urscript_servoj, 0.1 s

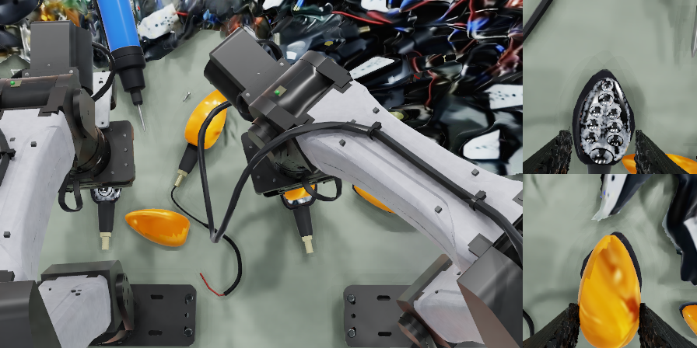R joints 44 84 50 -57 0 29, 161 -27 65, -1 -1 -100, 26 -97 0, 40. L joints 4 71 34 -53 0 -1, 165 196 38, -1 0 -100, 8 -100 0, 42. Camera -10 2 882, 20 1 -98, 0 -100 -1
servoj([0.7718, 1.4618, 0.8801, -0.9976, -0.0026, 0.4981]) # right
rq_move(147) # right
servoj([0.0725, 1.2422, 0.6011, -0.9319, -0.0007, -0.0251]) # left
rq_move(141) # left

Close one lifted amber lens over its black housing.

servoj([0.7603, 1.4733, 0.8188, -0.9098, -0.0036, 0.4771]) # right
rq_move(159) # right
rq_move(128) # left
